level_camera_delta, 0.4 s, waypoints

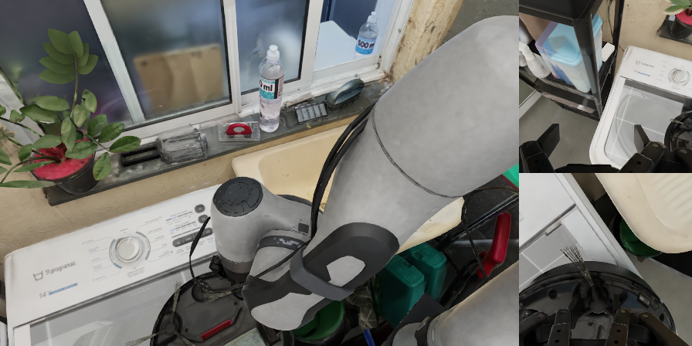R -32 731 251, 0 100 -1, 97 0 -23, 42. L -422 381 -95, -33 86 40, 76 -1 65, 88. Camera 994, 0 79 61, 100 0 0

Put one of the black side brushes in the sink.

R502501502500500500499
